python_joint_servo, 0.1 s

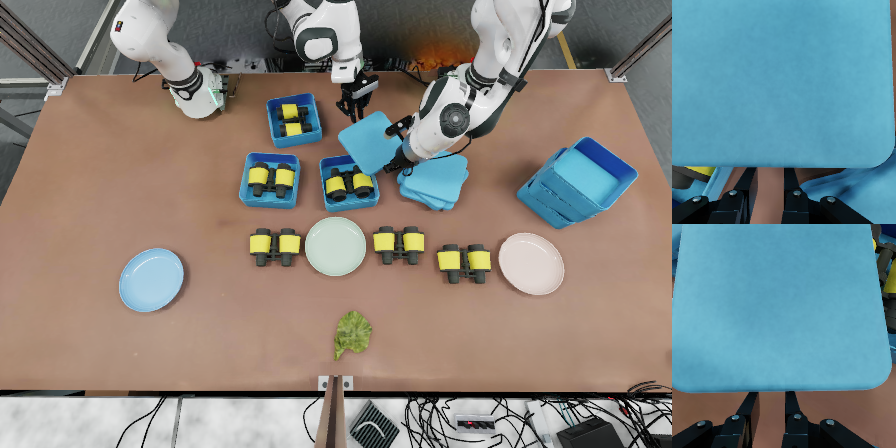R joints 76 20 1 -123 -28 153 68, 145 83 122, 25 16 -95, 55 -83 0, 24. L joints -11 9 -28 -140 -22 142 125, 327 195 103, -27 -19 -94, -56 83 -1, 24. Camera 823 19 936, -33 -1 -94, 0 100 -1
right.servo_j([1.327, 0.349, 0.023, -2.139, -0.484, 2.674, 1.193])
right.gripper.move(0.024)
left.servo_j([-0.194, 0.163, -0.489, -2.441, -0.380, 2.483, 2.189])
left.gripper.move(0.024)

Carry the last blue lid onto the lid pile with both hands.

right.servo_j([1.261, 0.487, 0.057, -1.926, -0.427, 2.623, 1.029])
left.servo_j([-0.131, 0.070, -0.477, -2.534, -0.503, 2.435, 2.307])
